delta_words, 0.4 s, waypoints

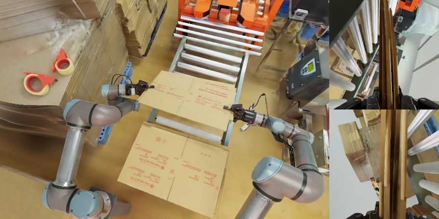R 363 1136 561, -93 7 35, -6 94 -35, 28. L -78 1169 729, 99 7 8, 4 -94 34, 29. Camera 2126, 0 90 44, 100 0 0

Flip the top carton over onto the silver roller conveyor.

R right 4 down 36 away 12 tipaway 6 ccw 1 tipright 2 close 28 L right 5 down 38 away 12 tipaway 6 ccw 1 tipright 2 close 29
